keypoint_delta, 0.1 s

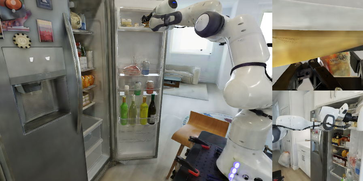R 77 -189 1298, -40 20 89, -92 -3 -40, 57. Camera 1334, 1 30 95, 100 -3 0

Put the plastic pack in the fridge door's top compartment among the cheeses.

R487503509467500485538504518
